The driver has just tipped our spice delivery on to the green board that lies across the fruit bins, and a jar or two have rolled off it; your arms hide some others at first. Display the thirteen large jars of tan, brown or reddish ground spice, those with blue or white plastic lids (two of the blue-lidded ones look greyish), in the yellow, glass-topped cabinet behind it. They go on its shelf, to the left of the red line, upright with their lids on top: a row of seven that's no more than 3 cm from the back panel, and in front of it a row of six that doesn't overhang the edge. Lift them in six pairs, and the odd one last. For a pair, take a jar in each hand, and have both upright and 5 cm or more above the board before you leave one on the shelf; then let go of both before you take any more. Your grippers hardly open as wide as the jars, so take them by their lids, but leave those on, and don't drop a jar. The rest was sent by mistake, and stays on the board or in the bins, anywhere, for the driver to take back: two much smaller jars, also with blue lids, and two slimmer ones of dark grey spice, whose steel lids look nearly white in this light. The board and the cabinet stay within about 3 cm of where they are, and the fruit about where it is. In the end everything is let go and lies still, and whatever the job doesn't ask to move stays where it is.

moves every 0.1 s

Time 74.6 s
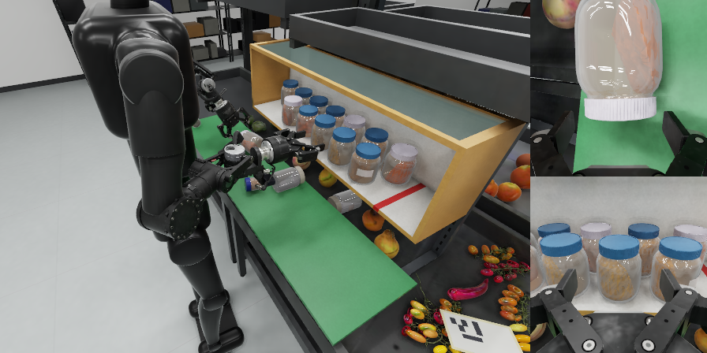C539 R539611422586511549549503413086e454598338 L474661518554584496574455551086e392567523

L510516498
L509514498
L506508499500501500460
L502503499500501500460
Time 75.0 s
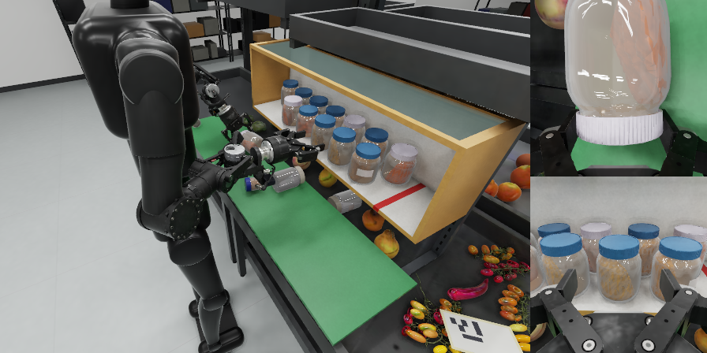C539 R539611422586511549549503413086e454598338 L477665517554584495574455550074e396571521

L500500500500500500460
L500500500500500500460
L500500500500500500460
L500500500500500500460
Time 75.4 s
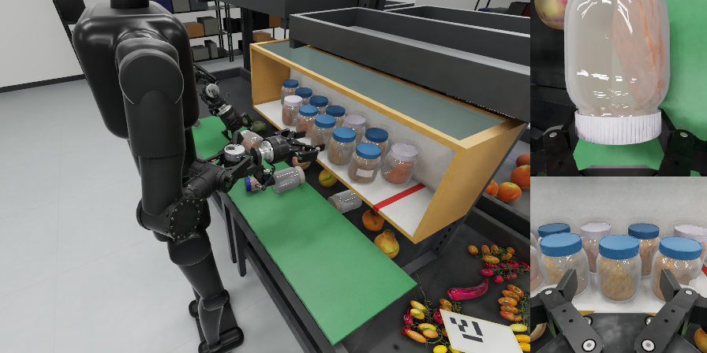C539 R539611422586511549549503413086e454598338 L477665517554584495574455550072e396570521

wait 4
L500489500
L500477500
L503466501504503497490
L505463503509507496490
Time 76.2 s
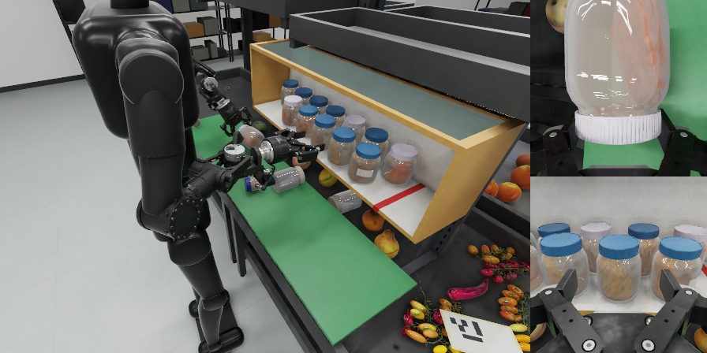C539 R539611422586511549549503413086e454598338 L476656518554584497575453546072e393565524

L506463505517514493490
L507463507522518491490
L506466506524519491490
L508467506524519491490
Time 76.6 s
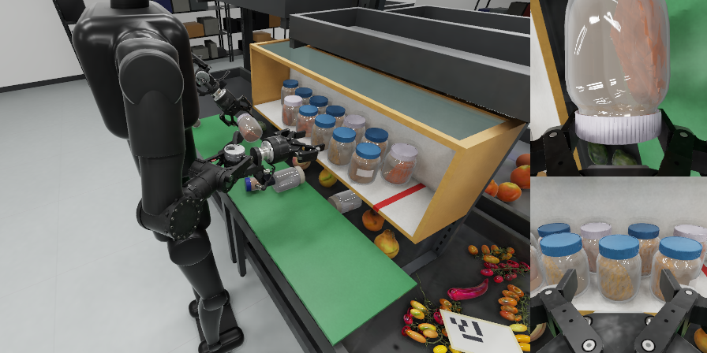C539 R539611422586511549549503413086e454598338 L479642520564577508576436508072e390556526

L508467505524519491490
L509467505525519491490
L509467505526518492490
L510467504526518493490
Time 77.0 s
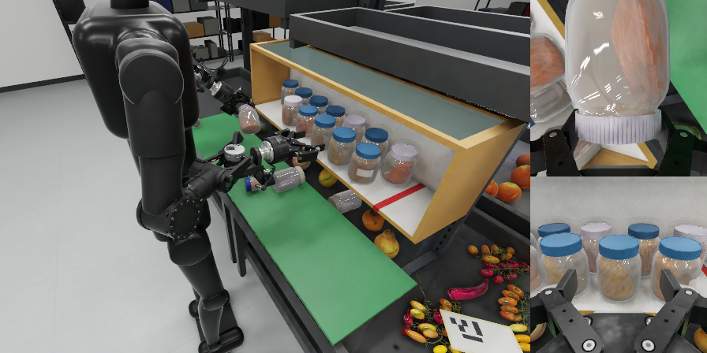C539 R539611422586511549549503413086e454598338 L482629522575565516565434463072e389550527

L512467504527517494490
L513468504527516495490
L516468503528515496490
L518469503529513497490e502501500
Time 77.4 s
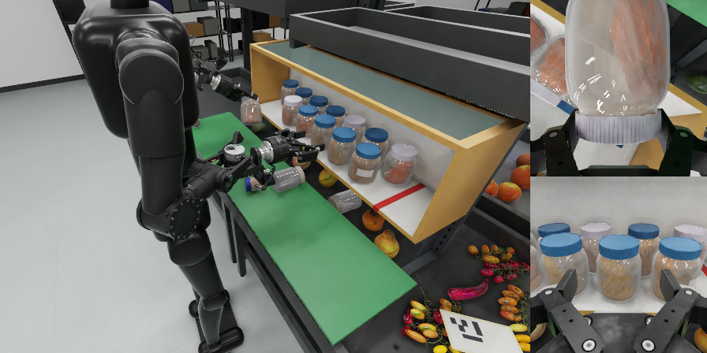C539 R539611422586511549549503413086e454598338 L487617523582553522549455425072e390547528

L523473503529511498490e508510500
L526478503529509499490
L528484503526506500490
L528489503523503501490
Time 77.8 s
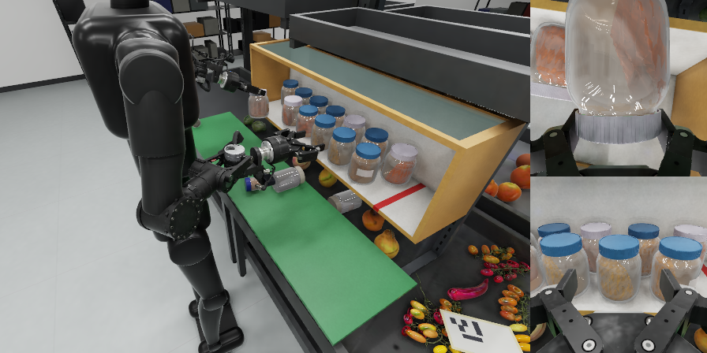C539 R539611422586511549549503413086e454598338 L497610524585543531539490408072e394554527

L523492501517502501490
L513497504512498501490e478573460
L502502506505496501490e486545472
L498502504499497500490
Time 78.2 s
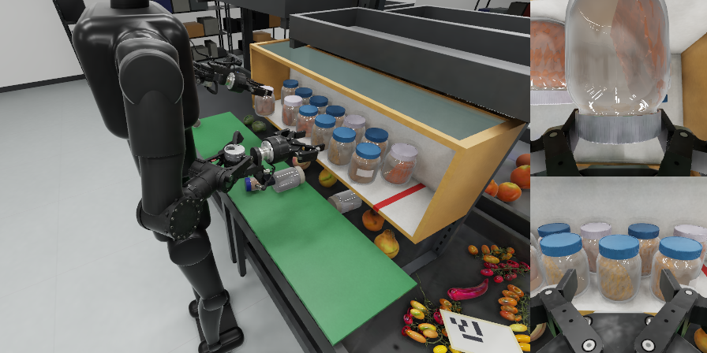C539 R539611422586511549549503413086e454598338 L502609524584540537538505408072e390574518

hold
L501497501
L501497501
L501497501
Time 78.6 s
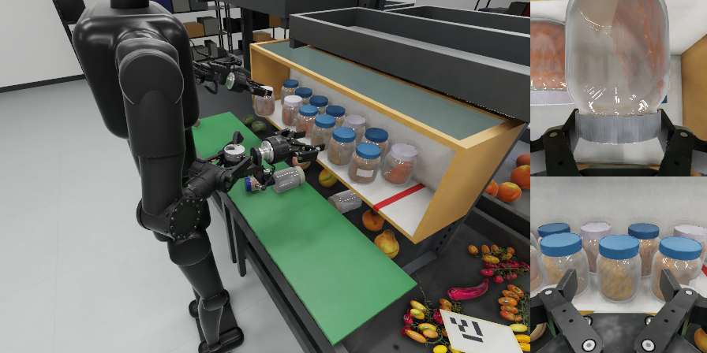C539 R539611422586511549549503413086e454598338 L502609524584540537538504408072e390574518

L501498500
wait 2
L511500505501500498490
L521502510501500497490
L528506513501500498490
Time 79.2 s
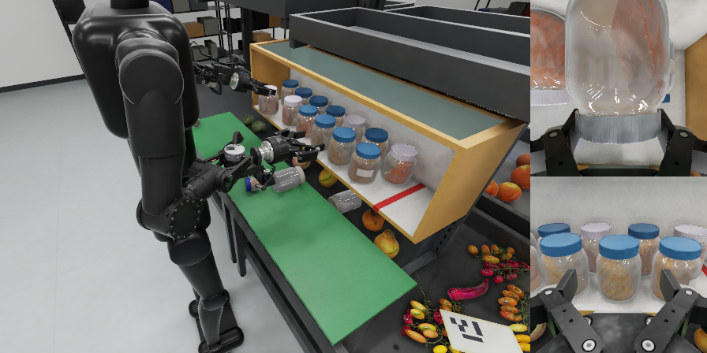C539 R539611422586511549549503413086e454598338 L507609527585538537539504408072e393576517

L531507513501500498490e522520488
L526506511e519520487
L520507510
L513508506
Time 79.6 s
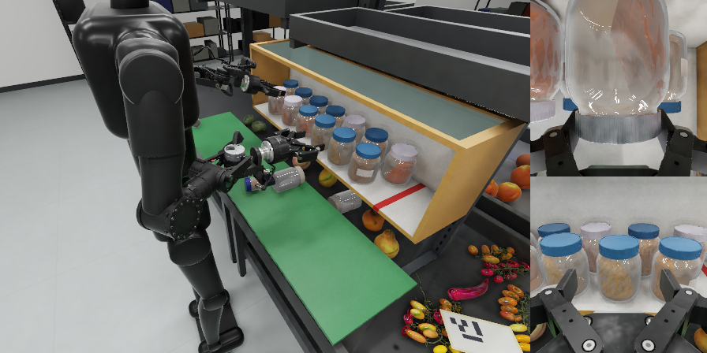C539 R539611422586511549549503413086e454598338 L517612532585536538539504408072e400582514

L508508503
L503506500
L501502500e500505495
Le500505495
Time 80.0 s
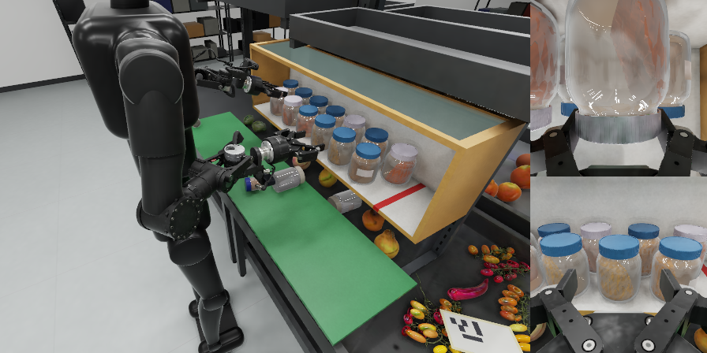C539 R539611422586511549549503413086e454598338 L518613532586536537539504408072e402583513

L500502500
L499502500
hold
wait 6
L500501499500500500516
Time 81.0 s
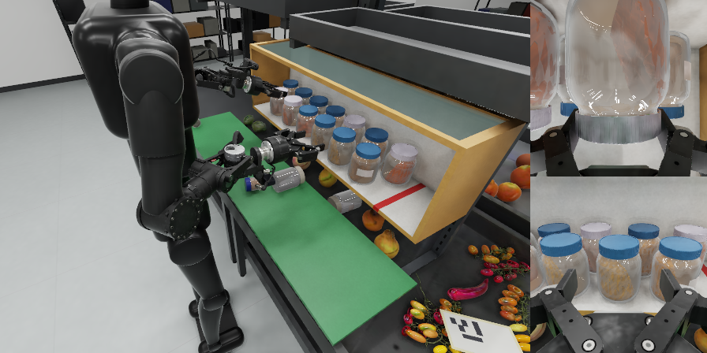C539 R539611422586511549549503413086e454598338 L518613532586536538539504408072e402584512

L500501499500500500516
L500501500500500500514
hold
hold
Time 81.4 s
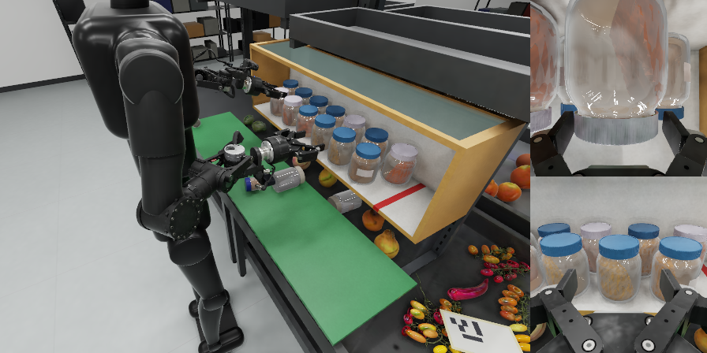C539 R539611422586511549549503413086e454598338 L518614532585536538539504408086e401584512

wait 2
L492497496
L484495492
L473495489
L467495487e467501491
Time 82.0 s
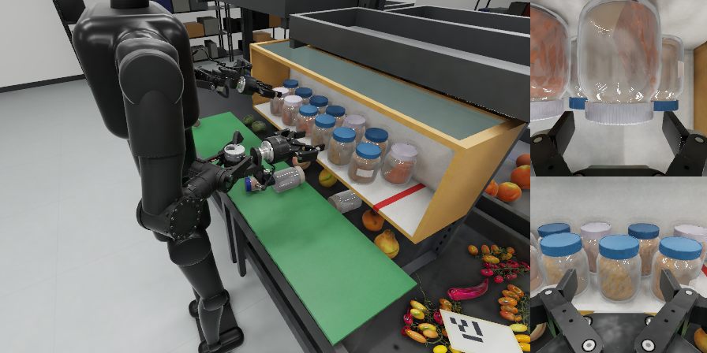C539 R539611422586511549549503413086e454598338 L513612529586535537538504408086e396583512

L457495484498502501500e456495490
L451495482495504501500
L453497483498502501500
L459498483501499501500
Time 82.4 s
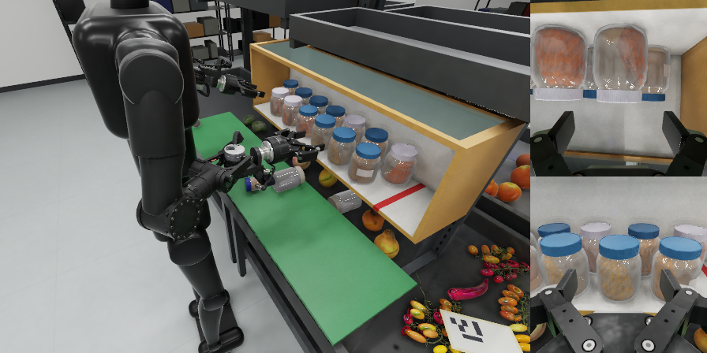C539 R539611422586511549549503413086e454598338 L494609521587536534535502407086e378578508

L470499485502497501500e474500480
L479500488502496501500e481508477
L489501495500497500500
L496501499
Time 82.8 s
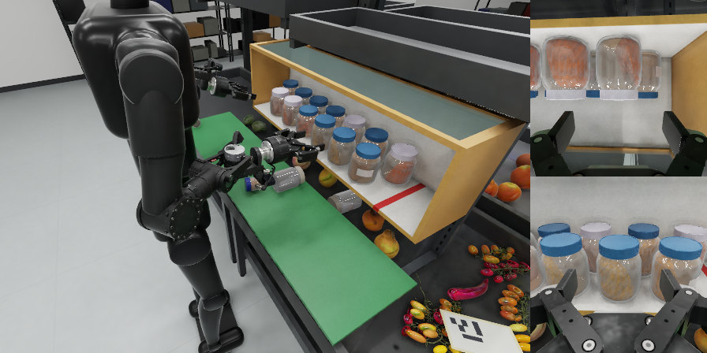C539 R539611422586511549549503413086e454598338 L487609517585536537538504408086e371579503

hold
hold
hold
hold
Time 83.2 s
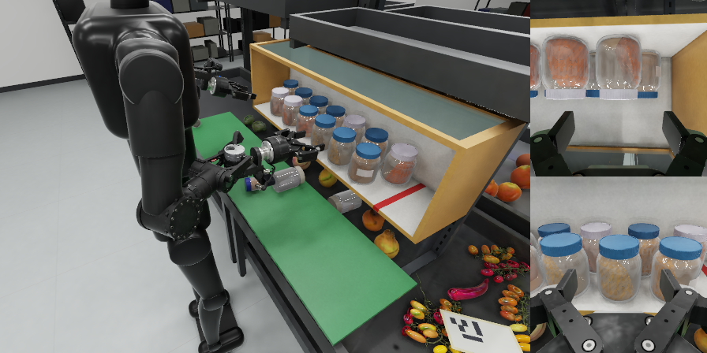C539 R539611422586511549549503413086e454598338 L487609517585536537538504408086e371579503

hold
hold
hold
hold
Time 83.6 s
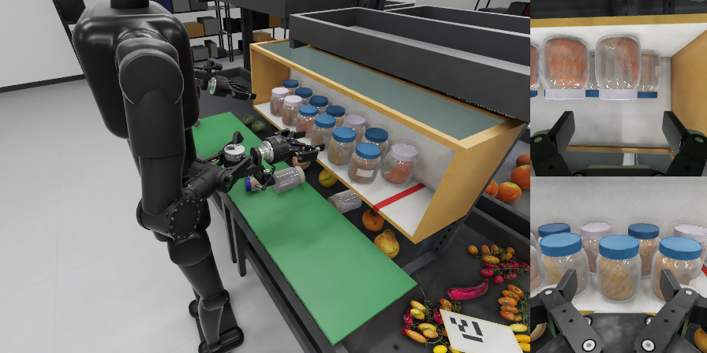C539 R539611422586511549549503413086e454598338 L487609517585536537539504408086e371579503

hold
hold
hold
hold
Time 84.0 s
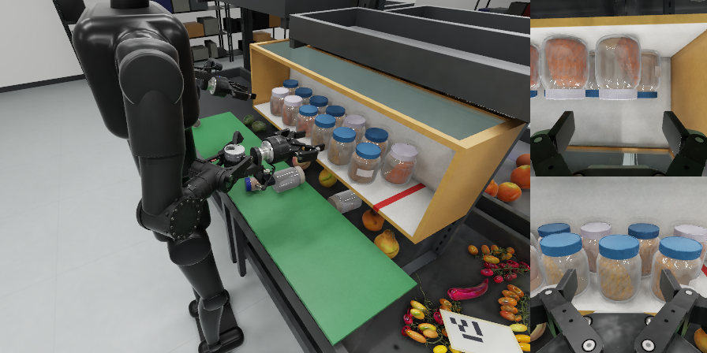C539 R539611422586511549549503413086e454598338 L487609517585536537539504408086e371579503

done
